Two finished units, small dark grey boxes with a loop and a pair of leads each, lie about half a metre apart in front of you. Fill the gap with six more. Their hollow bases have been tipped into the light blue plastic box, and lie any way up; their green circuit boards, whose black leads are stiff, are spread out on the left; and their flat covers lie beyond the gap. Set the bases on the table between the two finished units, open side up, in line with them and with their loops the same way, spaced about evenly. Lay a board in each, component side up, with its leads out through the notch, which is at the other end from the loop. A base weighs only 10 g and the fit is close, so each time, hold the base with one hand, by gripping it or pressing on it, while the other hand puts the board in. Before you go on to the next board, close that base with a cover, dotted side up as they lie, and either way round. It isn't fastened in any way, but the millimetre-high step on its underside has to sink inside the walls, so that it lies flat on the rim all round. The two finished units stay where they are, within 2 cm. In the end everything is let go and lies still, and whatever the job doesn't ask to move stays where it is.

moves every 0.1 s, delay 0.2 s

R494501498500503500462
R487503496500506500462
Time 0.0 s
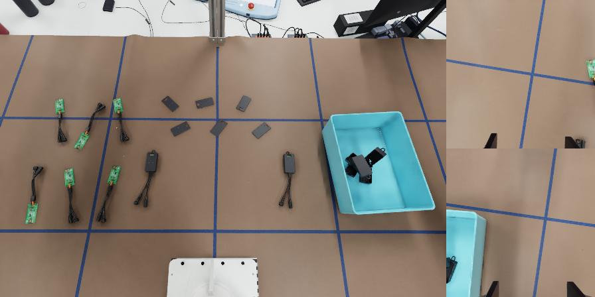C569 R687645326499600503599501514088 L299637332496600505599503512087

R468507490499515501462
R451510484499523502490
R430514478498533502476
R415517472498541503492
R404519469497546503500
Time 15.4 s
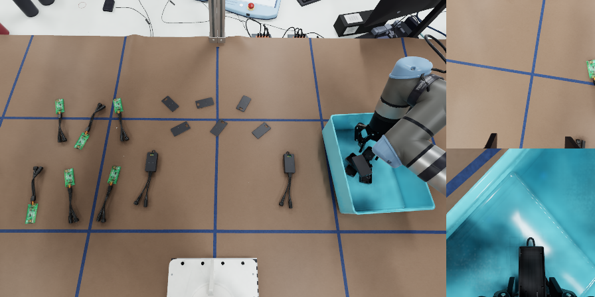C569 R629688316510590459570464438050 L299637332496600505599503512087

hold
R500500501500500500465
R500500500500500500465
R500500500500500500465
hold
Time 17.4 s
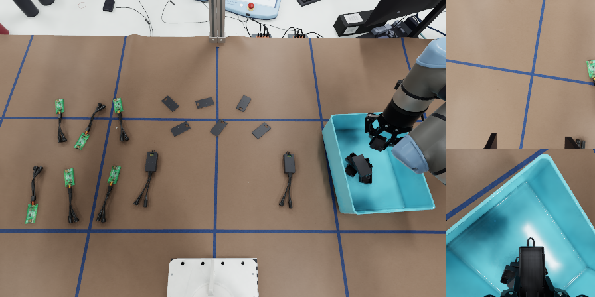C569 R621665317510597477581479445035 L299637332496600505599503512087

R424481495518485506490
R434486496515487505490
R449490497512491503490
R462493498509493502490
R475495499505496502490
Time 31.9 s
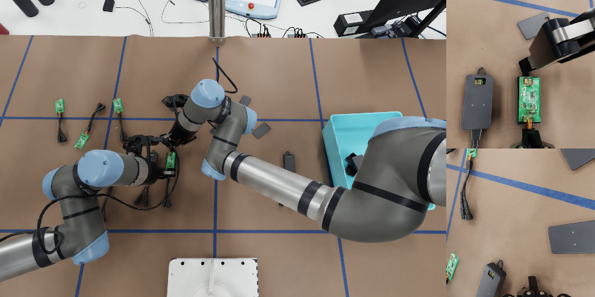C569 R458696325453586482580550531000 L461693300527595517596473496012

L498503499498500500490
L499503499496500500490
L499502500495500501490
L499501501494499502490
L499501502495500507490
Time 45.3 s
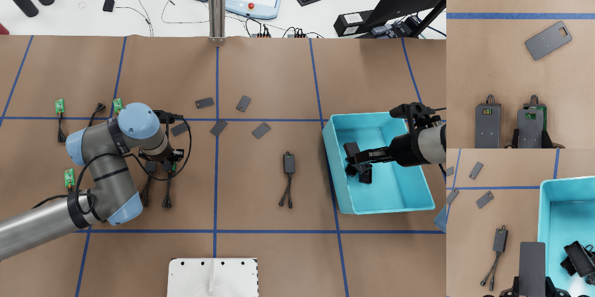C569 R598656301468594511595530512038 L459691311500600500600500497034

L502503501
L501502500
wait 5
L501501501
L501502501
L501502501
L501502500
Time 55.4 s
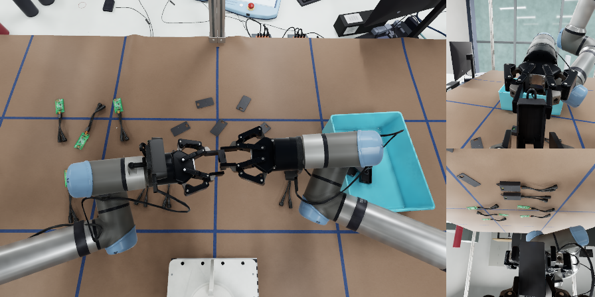C569 R503633296403525503498503400037 L505642296595526518519500402046

L500500500500500500464
L500500500500500500464
L500500500500500500464
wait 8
R500499500500500500516
R500499500500500500516
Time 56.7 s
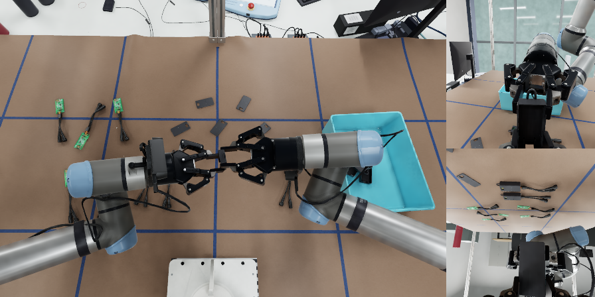C569 R503633296403525503498503400037 L505642296595526518519500402035

R500500500500500500516
R500500500500500500516
R506498500500500500513
R512497500
R529494501502499498500
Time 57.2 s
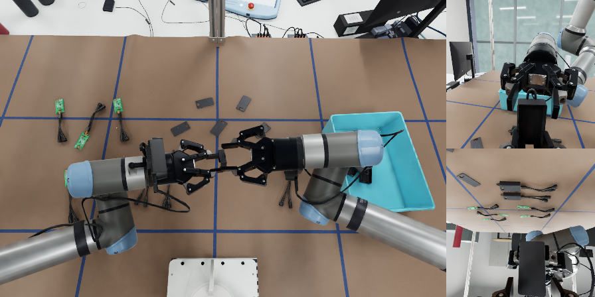C569 R503633296403525503498503400054 L505642296595526518519500402035

R544491501503498497500
R546498505513492487500
R544506509522486479500
R537515512530481470500 L498503501497499502490
R531521515536477465500 L496506502494499504490
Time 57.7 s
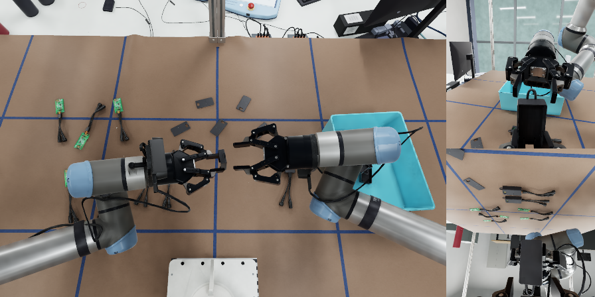C569 R511631296404529501501507400053 L505642296595526518519500402035

R528524516537473463500 L491513504485496510490
R526526517537470462500 L486519506477493515490
R526527516535466461500 L479528510467489522490
R526528516532463461500 L474535511459487527490
R525528515529460461500 L470540513454483531490
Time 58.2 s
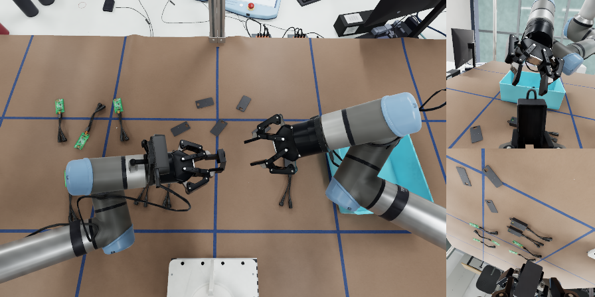C569 R520638301421561497532536412053 L504646296592534517522491403035

R524527515525458461500 L468542513452480534490
R524527514522456461500 L466544513453476536490
R524527514519455461500 L466544513455473537490
R522525512516457464500 L467544512458470539490
R520524510514459466500 L467544512461467540490
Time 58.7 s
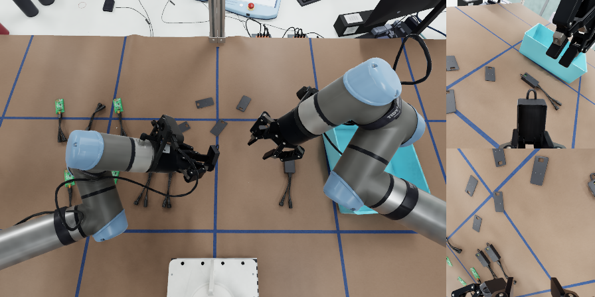C569 R527647306455589494577535446053 L495659300572568508546461420035

R517520509512465471500 L468543512465465542490
R514517508510470475500 L469543511467464543490
R511512506508477481500 L470542511470464543490
R508510505505483485500 L470542510472464543490
R505506503503489490500 L474541509476469539490
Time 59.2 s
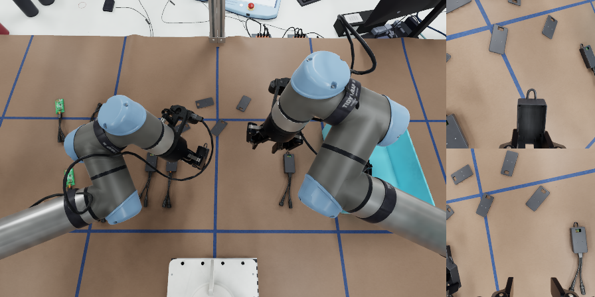C569 R533653309489599497598510485053 L486673304536593494584464459035

R503504502502493494500 L478541508479473534490
R501502501501496497500 L484541506486481524490
L490541504491487515490
L494535503495493508490
L497530502498496504490
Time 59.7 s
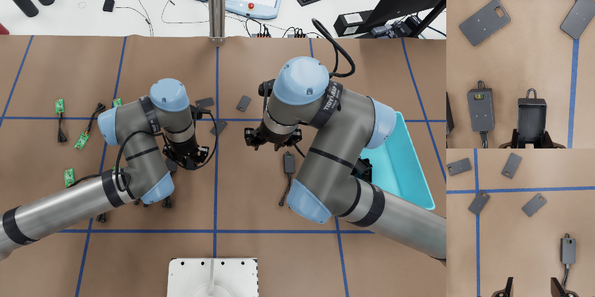C569 R535655310500600500600500497053 L479686306504597477600494492035

L500523500
L500517500
L501511500
L501507500
L501504500
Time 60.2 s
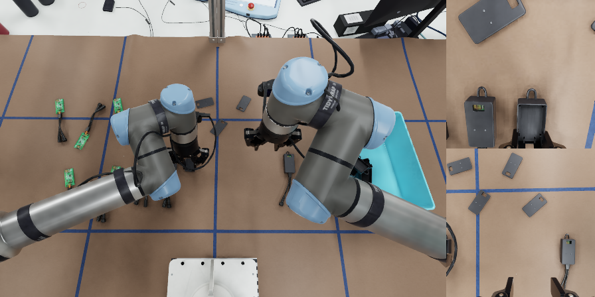C569 R535655310500600500600500498053 L478695307500597474600500497035

hold
hold
hold
L501501500500500500514
L500501500500500500513
L500501499500500500513
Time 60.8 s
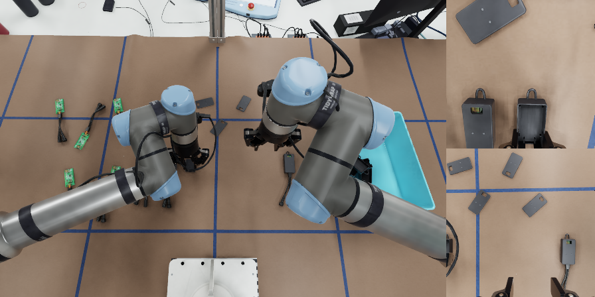C569 R534655310500600500600500498053 L478696307500597474600500498035

L500501499500500500513
L500501499500500500510
L500500500
L500494500
L500488500
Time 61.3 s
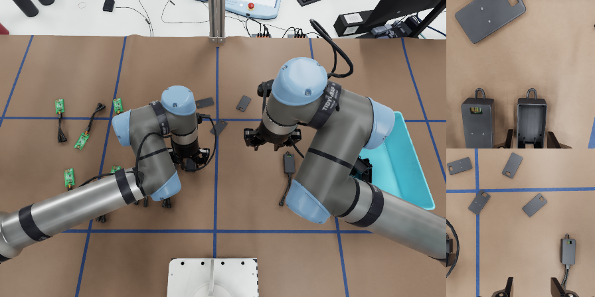C569 R534655310500600500600500498053 L478696307500597474600500498048

R495503500 L499471501
R490505500 L497455501500498501500
R475512500 L477451510502482505500
R461518499 L457453518503465509500
R443527500 L435463526505448514500
R429534499 L420473532507435517500
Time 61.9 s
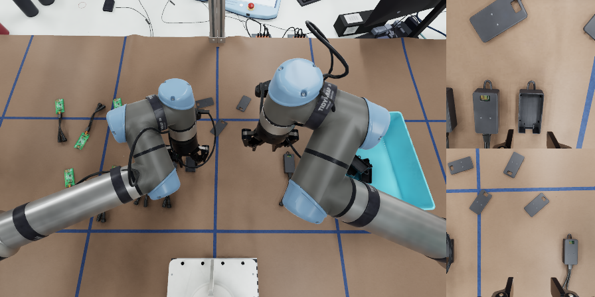C569 R532657310500600500600500498053 L477687307499597474600501502048

R419539499 L411481535508428519500
R412542499 L406486537508424520500
R409543499 L404490538509422519500
R408543499 L403492538509421519500
R414540499 L403496538510420518500
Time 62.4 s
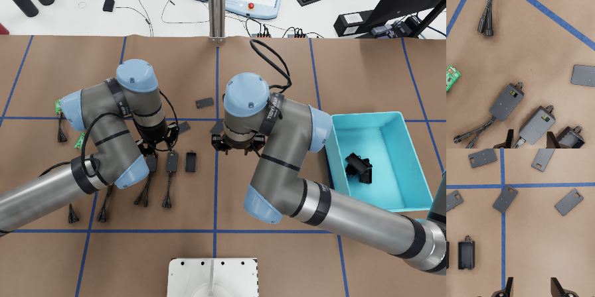C569 R512667311500600500600500498053 L454680316497598480577515562048

R420537499 L403498538511420517500
R432531499 L403502538512419515500
R442527499 L403505538513419514500
R456520499 L403508538513420513500
R467515499 L403510538514420513500
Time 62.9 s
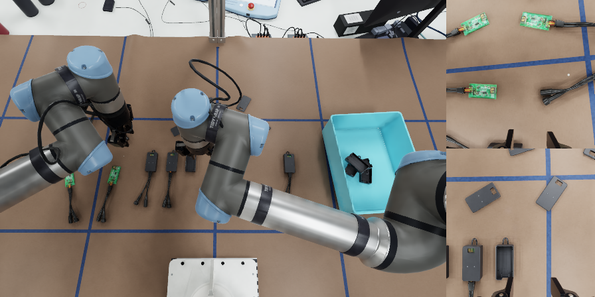C569 R487678311500600500600500498053 L425679328492599487502514599048

R479509499 L408512536513425512500
R487505499 L414511533513430511500
R493503500 L426510528511440509500
R496501500 L437509524510449508500
R498501500 L452506519507462506500
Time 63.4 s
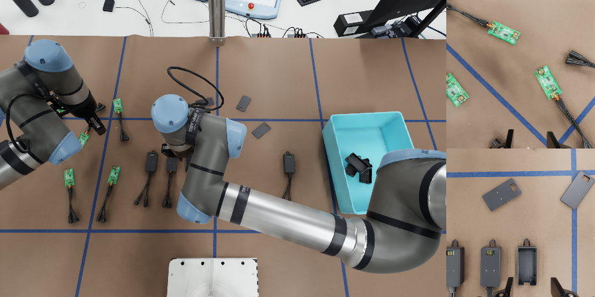C569 R478683311500600500600500498053 L398682339488599493430497571048

L464505514505472505500
L476502509503482503500
L485501506502489502500
L491500504501494501500
L495500502501497500500
